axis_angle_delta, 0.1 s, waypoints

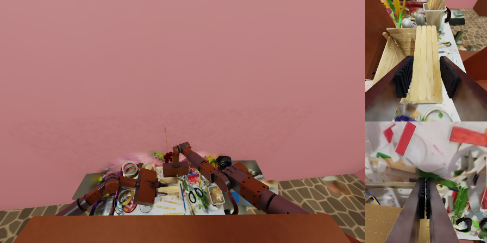R 432 41 13, -12 3 -99, 12 -99 -4, 2. L 325 95 125, 6 -76 -64, -100 -8 0, 35. Base. Camera 55 1 871, 75 -1 -66, -1 -100 1

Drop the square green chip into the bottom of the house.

right rotation: 0.76 0.52 -0.39 0.2; gripper: 0.0
left position: 0.0 -0.1 0.0; rotation: -0.87 -0.49 -0.05 0.2; gripper: 3.2
base: -0.1 0.0 0.0
